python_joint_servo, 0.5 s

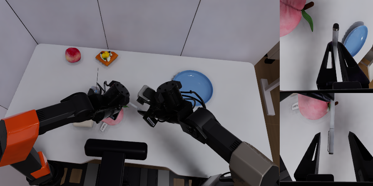R joints 44 91 -78 30 12 -13, 250 -45 192, 34 62 -70, 88 -48 0, 41. L joints -56 103 -89 38 20 -110, 282 31 158, 54 -28 -79, 70 -37 61, 8. Camera 12 -49 809, 43 3 -90, 9 -100 1
right.servo_j([0.763, 1.587, -1.353, 0.526, 0.203, -0.235])
right.gripper.move(0.041)
left.servo_j([-0.983, 1.795, -1.546, 0.666, 0.348, -1.923])
left.gripper.move(0.008)

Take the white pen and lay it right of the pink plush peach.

right.servo_j([0.768, 1.580, -1.270, 0.449, 0.198, -0.231])
right.gripper.move(0.034)
left.servo_j([-0.984, 1.794, -1.547, 0.666, 0.351, -1.925])
left.gripper.move(0.000)
